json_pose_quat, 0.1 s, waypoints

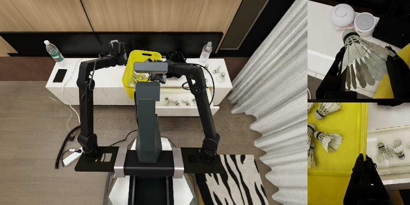R 399 -43 184, 57 -3 -82, -14 -99 -6, 3. L 554 231 223, 76 29 -58, 32 -95 -5, 49. Camera -198 -29 950, 48 1 -88, 2 -100 0
{"right": {"position": [0.399, -0.043, 0.184], "rotation": [0.007, -0.951, 0.075, -0.301], "gripper": 0.003}, "left": {"position": [0.554, 0.231, 0.223], "rotation": [0.095, -0.878, -0.134, -0.449], "gripper": 0.049}}

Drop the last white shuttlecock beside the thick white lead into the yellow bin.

{"right": {"position": [0.399, -0.042, 0.183], "rotation": [0.012, -0.952, 0.070, -0.299], "gripper": 0.000}, "left": {"position": [0.550, 0.196, 0.233], "rotation": [0.059, -0.884, -0.090, -0.455], "gripper": 0.006}}
